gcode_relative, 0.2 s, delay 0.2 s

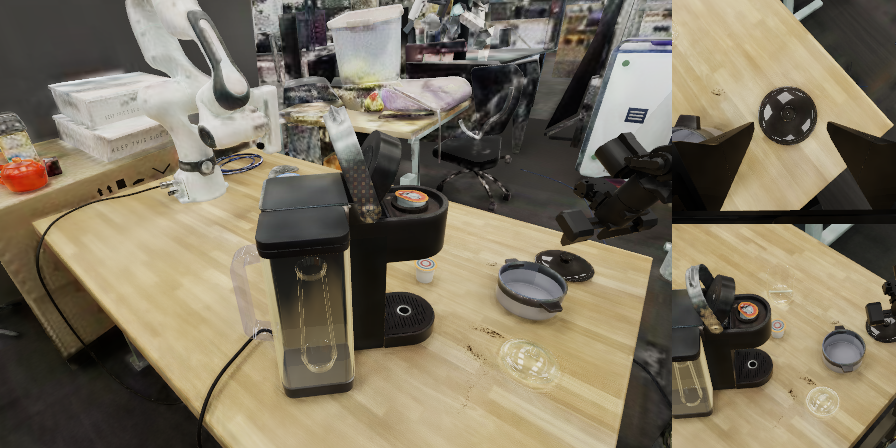R 453 -224 94, 41 -21 -89, -45 -89 0, 86. Camera 255 582 536, 69 -51 -50, -62 -79 -5

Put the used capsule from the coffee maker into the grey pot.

G91 G1 X23.2 Y29.1 Z22.1 A-0.7 B-2.3 C4.8 S86.0
